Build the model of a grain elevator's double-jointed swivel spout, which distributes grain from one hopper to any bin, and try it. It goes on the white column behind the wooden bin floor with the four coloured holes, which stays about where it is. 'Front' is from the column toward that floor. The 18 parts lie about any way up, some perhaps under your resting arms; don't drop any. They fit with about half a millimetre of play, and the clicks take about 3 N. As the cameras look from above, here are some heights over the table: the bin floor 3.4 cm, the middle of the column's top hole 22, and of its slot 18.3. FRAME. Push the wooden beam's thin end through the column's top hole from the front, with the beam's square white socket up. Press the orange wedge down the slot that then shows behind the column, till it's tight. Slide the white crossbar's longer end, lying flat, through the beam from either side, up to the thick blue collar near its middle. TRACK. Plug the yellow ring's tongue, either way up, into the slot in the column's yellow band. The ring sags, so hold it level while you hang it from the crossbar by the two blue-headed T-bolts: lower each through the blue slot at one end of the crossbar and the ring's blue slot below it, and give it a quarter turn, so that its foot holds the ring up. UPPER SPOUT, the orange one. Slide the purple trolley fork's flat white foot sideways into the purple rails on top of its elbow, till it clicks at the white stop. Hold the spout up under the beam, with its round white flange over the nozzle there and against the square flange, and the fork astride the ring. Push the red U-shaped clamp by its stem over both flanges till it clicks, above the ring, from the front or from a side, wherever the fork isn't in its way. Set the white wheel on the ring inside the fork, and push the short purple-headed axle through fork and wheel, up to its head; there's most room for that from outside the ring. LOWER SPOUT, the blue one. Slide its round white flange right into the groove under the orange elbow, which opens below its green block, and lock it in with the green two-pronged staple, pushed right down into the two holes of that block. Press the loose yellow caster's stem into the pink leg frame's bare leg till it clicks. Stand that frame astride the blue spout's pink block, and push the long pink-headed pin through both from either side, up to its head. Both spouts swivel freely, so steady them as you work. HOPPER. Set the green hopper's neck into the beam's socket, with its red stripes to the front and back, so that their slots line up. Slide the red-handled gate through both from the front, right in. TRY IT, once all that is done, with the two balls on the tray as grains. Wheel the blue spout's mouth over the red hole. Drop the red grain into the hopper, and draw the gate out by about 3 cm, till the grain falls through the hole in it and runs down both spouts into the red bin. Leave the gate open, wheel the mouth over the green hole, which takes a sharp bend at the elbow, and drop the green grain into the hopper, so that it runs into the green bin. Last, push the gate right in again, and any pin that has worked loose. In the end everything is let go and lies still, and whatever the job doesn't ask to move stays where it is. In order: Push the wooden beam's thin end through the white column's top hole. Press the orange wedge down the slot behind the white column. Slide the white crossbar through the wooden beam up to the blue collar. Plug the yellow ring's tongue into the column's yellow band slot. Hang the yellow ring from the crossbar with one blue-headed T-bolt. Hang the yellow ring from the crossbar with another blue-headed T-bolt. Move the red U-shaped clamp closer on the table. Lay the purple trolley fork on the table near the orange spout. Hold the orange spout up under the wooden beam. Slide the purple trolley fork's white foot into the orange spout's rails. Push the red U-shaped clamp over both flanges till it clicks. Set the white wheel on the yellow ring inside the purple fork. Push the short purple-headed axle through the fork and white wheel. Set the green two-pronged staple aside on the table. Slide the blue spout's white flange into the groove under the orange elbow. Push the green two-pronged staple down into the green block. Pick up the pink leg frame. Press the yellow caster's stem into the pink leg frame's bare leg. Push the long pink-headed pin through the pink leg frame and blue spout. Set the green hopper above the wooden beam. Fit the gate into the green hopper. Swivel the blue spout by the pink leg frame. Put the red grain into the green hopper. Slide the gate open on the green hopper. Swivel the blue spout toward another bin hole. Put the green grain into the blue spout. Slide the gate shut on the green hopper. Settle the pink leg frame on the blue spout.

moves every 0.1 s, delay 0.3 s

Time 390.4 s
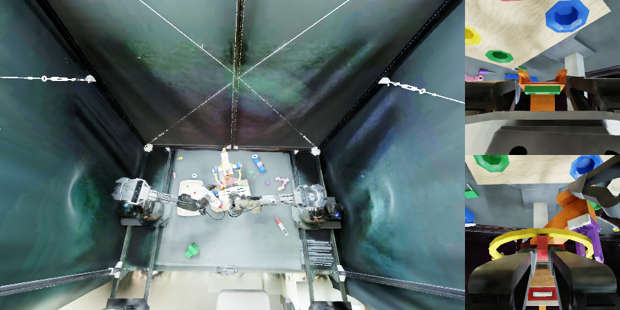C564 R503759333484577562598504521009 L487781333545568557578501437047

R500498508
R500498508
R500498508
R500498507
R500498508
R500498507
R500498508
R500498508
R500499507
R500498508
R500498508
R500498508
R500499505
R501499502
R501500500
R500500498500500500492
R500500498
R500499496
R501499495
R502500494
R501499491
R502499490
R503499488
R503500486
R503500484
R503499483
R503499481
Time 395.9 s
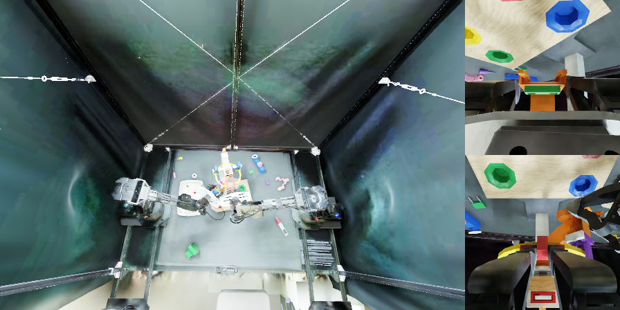C564 R505759325485579559598502522009 L488781333546568557578501437047

R497500504
R496500504
R497500504
R497501504
R497501505
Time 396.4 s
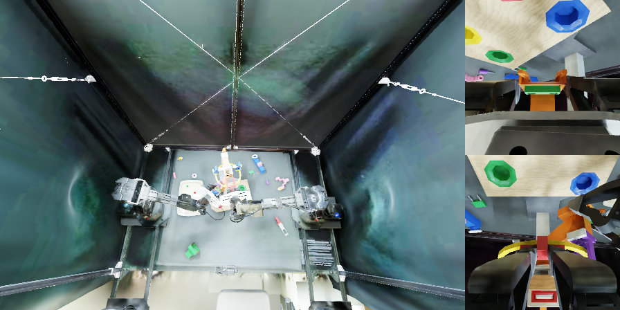C564 R505759326486579559598502521009 L488781333546568557578501437047

R496502504
R497501504
R496501504
R496502504
R496502504
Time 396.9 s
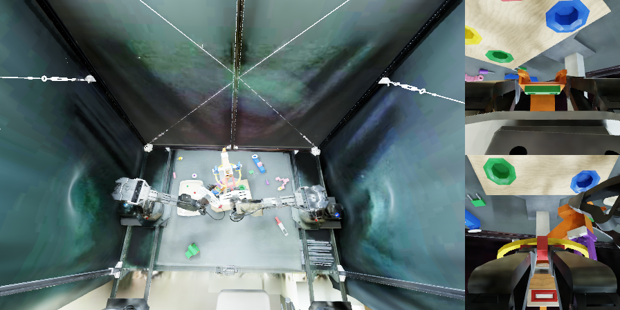C564 R505759327486579559598502521009 L488781333546568557578501437047

R496502504
R496502504
R497502504
R497503504
R496502505
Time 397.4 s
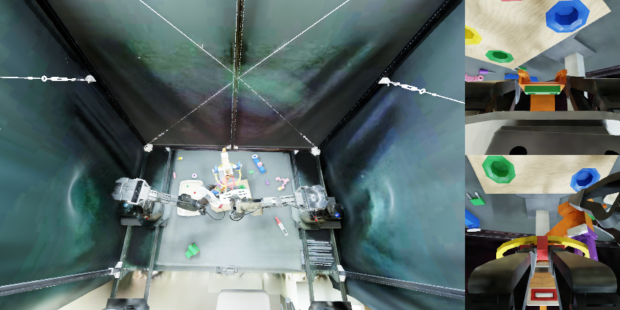C564 R505758328485579559598502521009 L488781333546568557578501437047

R497502505
R497502505
R497503505
R497503505
R497502505
R497503505
R498503505
R500502503
